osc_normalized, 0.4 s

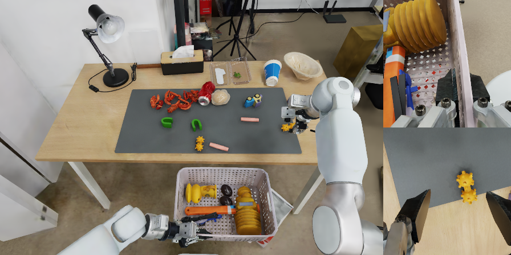R 592 -357 124, 40 3 -91, 91 -12 40, 60. L 214 -29 -18, 4 -82 -57, -99 3 -10, 4. Camera -3 -14 863, 62 5 -78, 2 -100 -5

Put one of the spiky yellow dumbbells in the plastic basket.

[0.100, -0.051, -0.018, -0.070, -0.005, 0.032, -0.23, 0.000, 0.000, 0.000, 0.000, 0.000, 0.000, 1.00]
